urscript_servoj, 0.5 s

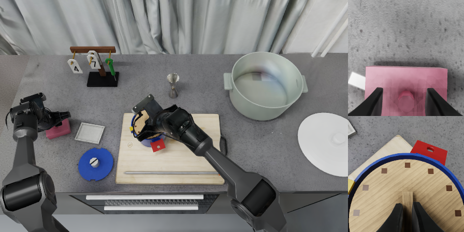R joints 44 116 -113 1 54 -1, 390 87 129, 43 41 -80, 70 -71 1, 10. L joints 22 109 -90 -2 55 2, 425 459 50, 33 13 -94, 35 -94 0, 36. Camera 3 -2 870, 48 1 -87, 0 -100 -1
servoj([0.7603, 2.0310, -1.9806, 0.0158, 0.9448, -0.0199]) # right
rq_move(230) # right
servoj([0.3757, 1.9058, -1.5773, -0.0397, 0.9668, 0.0315]) # left
rq_move(162) # left

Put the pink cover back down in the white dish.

servoj([0.7603, 2.0240, -1.9294, 0.0166, 0.8946, -0.0220]) # right
rq_move(242) # right
servoj([0.3704, 1.8980, -1.5577, -0.0390, 0.9472, 0.0286]) # left
rq_move(163) # left
